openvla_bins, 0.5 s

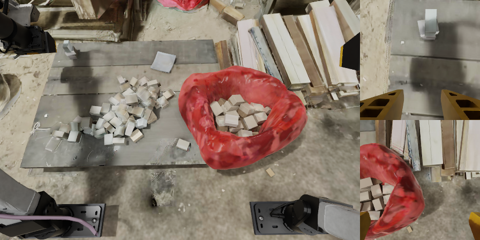R 347 -111 315, -3 -9 100, 100 -1 3, 94. L -423 -219 550, -7 -2 100, 99 -10 6, 35. Camera 548, 1 -40 -91

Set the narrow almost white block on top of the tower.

128 128 128 128 128 128 255 128 128 128 128 128 128 93
